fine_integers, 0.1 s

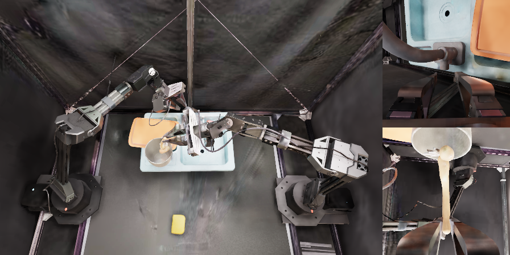R 136 80 336, -8 88 -46, -99 -11 -4, 8. L 357 34 181, -17 -56 -81, -3 83 -56, 28. Camera -174 3 1055, 44 -1 -90, 1 -100 1
13646,7989,33617,-16649,14538,9690,752,35718,3386,18092,-333,-28433,8746,2815

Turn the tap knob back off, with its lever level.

13315,8593,34376,-16602,14209,9750,0,35631,3189,18811,-421,-28566,8903,2768
